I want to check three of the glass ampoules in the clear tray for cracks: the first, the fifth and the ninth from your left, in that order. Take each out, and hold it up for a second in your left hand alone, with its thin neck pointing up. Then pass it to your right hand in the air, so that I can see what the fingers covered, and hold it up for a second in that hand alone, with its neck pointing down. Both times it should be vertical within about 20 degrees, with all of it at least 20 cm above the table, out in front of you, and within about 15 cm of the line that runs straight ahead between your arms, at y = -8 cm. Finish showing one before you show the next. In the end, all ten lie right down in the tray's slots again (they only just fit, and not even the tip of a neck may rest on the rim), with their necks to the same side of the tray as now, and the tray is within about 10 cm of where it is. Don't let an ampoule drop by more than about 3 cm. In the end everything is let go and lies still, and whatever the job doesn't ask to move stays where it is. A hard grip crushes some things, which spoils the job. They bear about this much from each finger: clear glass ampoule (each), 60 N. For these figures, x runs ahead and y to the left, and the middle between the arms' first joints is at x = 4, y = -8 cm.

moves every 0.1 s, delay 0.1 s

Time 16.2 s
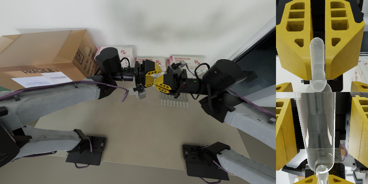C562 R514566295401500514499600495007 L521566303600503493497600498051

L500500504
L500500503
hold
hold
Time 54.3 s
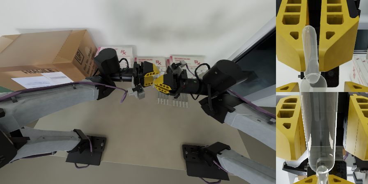C562 R514566295401499514499600496007 L520567304600503495497600497039

L502498502
L501498500
hold
hold
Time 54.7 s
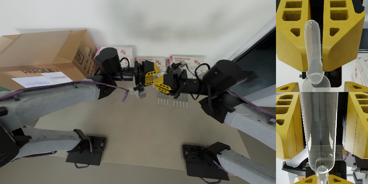C562 R514566295401499514499600496007 L521566304600503496497600498039

hold
hold
L500500500500500500472
L500499500500500500472
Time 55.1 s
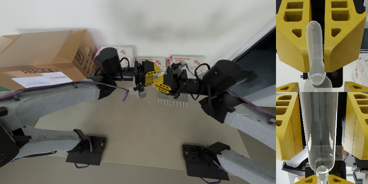C562 R514566295401500514499600496007 L521566304600502496497600498028

L500499500500500500484
L500500500499500501494
L500500500499500501494
L500500500499500501494
R500500500500500499522 L500500500499500500504
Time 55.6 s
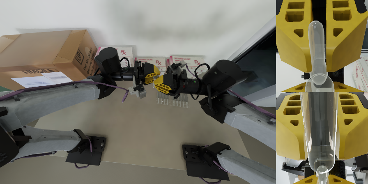C562 R514566295401500514499600495007 L521566304600502496497600498018

R500500500500500499522
R500500500500500500514
R500498500
R500497500
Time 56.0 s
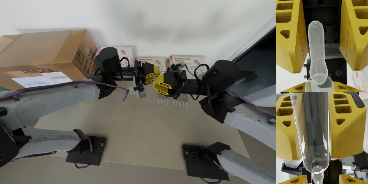C562 R514567295401501514500600493027 L521566304600503496497600498018

R500497500
R506497499
R511497497
R521498494 L500500500494500501500
R529498491 L500500500487499502500
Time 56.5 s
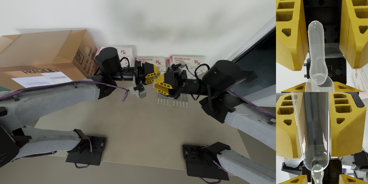C562 R515567295401501514500600494027 L521566304600503496497600497018

R528497489 L500500500472497505500
R523498489 L500499500459495507500
R513501490499497499500 L499498499445493509500
R507503493498498499500 L497496498435492510500
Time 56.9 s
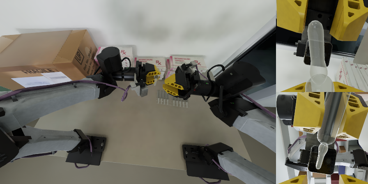C562 R523565293401499515499600497027 L522567305600507497492595470018

R503503495 L496496498429491511500
R502502497 L496498498425491512500
R502501498 L496501496428492512500
R502501498 L496503495432492511500
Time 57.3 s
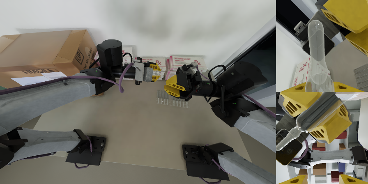C562 R524566292401500514499600495027 L522565307598517499490549413018

R502501498 L496505495445494509500
R502501499 L496506495457496507500
L497505496473498505500
L498504496484500503500
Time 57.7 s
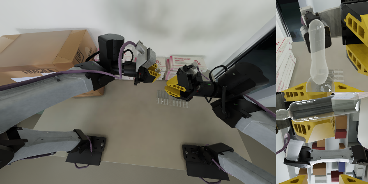C562 R524566292401500514499600495027 L521565306597524497496505400018

L499502497492501501500
L499501498496502500500
L499500498498502500500
L499500498
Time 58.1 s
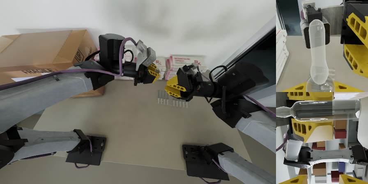C562 R524566292401500514499600495027 L521566306597525496497498400018

L500500498
L500499498
hold
hold
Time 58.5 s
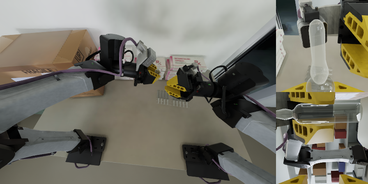C562 R524566292401500514499600495027 L521566305597525494495497400018

hold
hold
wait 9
L500499501507501499500
L500499501513502498500
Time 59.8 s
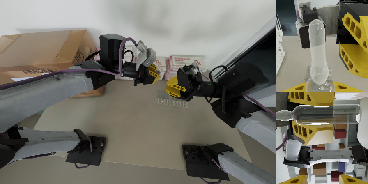C562 R524566292401500514499600495027 L521566305597525494494497400018

L500499501529503495500
L500499501542504493500
R499500500 L499501500556506491500
L499498500567506489500
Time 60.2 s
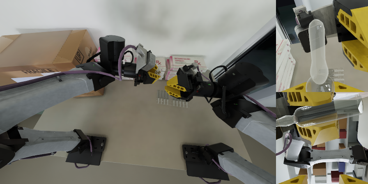C562 R524566292401500514499600495027 L521567305597522495490522403018

R497500501 L498492500574507486500
R496500501 L498488499578508485500
R494500501 L499486498575507485500
R494500502 L499488497571507486500
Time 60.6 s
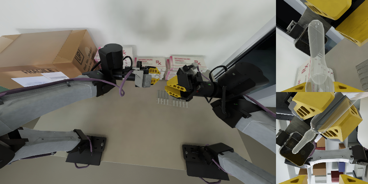C562 R524566292401500514500600495027 L522567305599512498489583446018

R492500502 L498493498556506489500
R490499503 L498500499543504492500
R489498503 L498504499526502496500
R489497504 L499506498514501498500
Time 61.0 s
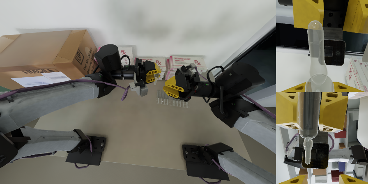C562 R522567292401501513500600494027 L521564304600503496497600493018

R488495504 L499507498506501500500
R487494505502500501500 L499509498
R485493506 L499510499
R484491507 L499510499
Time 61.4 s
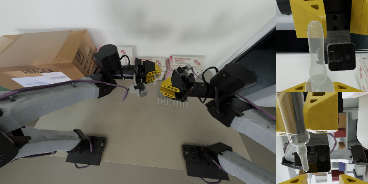C562 R520568292401501512500600493027 L521563304600502495498600500018

R483488507503501501500 L499509500
R482487507503501501500 L499508500
R485488507503501501500 L499504501
R489490506503501501500
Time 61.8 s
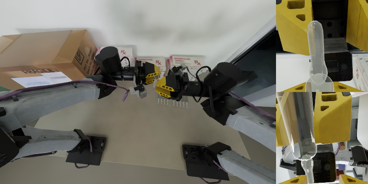C562 R515568293401502512501600493027 L521566304600503495497600499018

R493490505503501501500
R494490504503501501500
R495490504503501501500
R495490503503500501500
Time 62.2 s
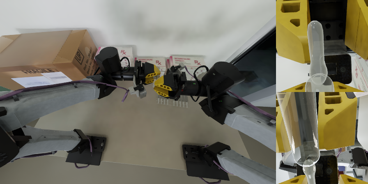C562 R514568293401502512501600493028 L521566304600503496497600499018

R495490503503500501500
R495490503503500501500
R497492502
R499496501
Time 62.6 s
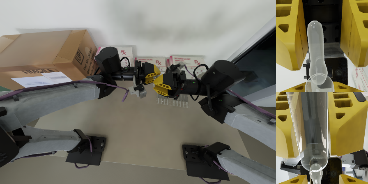C562 R513566294401501512500600494028 L521566304600503496497600499018

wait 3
R501499501
R503498503
R503498502
R503499501
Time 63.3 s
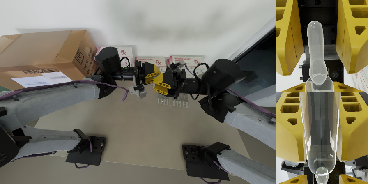C562 R513566294401500513500600495027 L521566304600503495497600498018

R502500500
R502501500
R502501500
R502501500
R502501500
R502501500
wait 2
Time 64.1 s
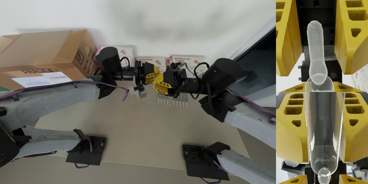C562 R513565295401500513500600496028 L521566304600503495497600498018

hold
hold
R500501500499500500478
R500501500499500500478
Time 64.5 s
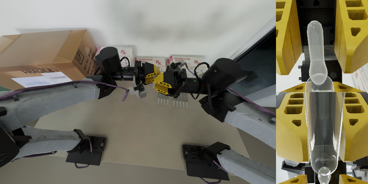C562 R513565295401500512500600496016 L521566304600503495497600498018

R500501500499500500490
hold
hold
hold
L500501500500500500523
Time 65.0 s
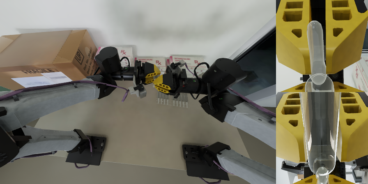C562 R513565295401501512500600495007 L521566304600503495497600498018

L500500500500500500523
L500500500500500500515
hold
L500500500
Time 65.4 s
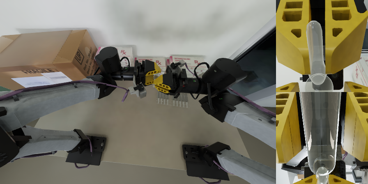C562 R513565295401500512500600495007 L521566304600503495497600498039

hold
L492500500
L484500500
L472500501
L464496500
R500501500507500499500 L462492497
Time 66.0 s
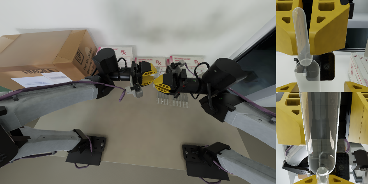C562 R513565295401500512500600495007 L514568306600504497496600496039

R500501500513500497500 L464492495
R500501500529498494500 L472495494
R500501500542497492500 L477497494
R500499500557496489500 L486497494
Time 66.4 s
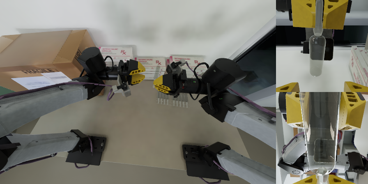C562 R513566294401502511504599514007 L505566306600503497497600498039

R500499500567495487500 L490497494
R500500500573495485500 L494497495
R500501499575495484500 L496497496
R501501498572495485500 L496497497
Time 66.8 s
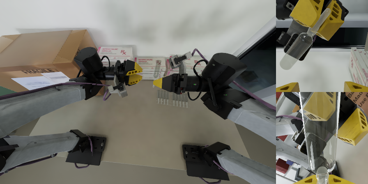C562 R513566295401507510512576564007 L503566305600502495497600498039

R501501497568495486500 L496497498
R501499497555496488500 L496497498
R500497497544497491500 L497498498
R500495497528498494500
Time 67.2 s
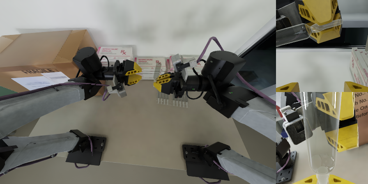C562 R514568295402513512515525596007 L502565305600502495498600498039

R500495497517499496500
R500494497509499498500
R499493496506499499500
R499493496504499499500
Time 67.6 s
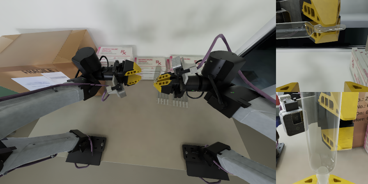C562 R514568296402515513515508599007 L502565305600502495498600498039

R499492496503500499500
R499493496
R499496497
hold
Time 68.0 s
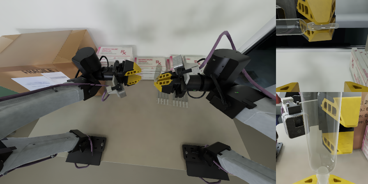C562 R514566295402515514515504599007 L502565305600502495498600498039

R499502500
hold
hold
hold
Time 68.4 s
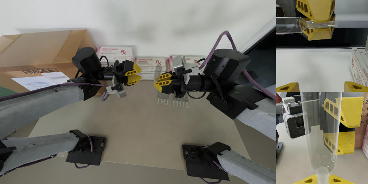C562 R514566295402515514515505599007 L502565305600502495498600498039

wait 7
R506504502496502498500
R511508503493505495500
R524518506483513488500
R535527507475519481500
R546539507465527473500
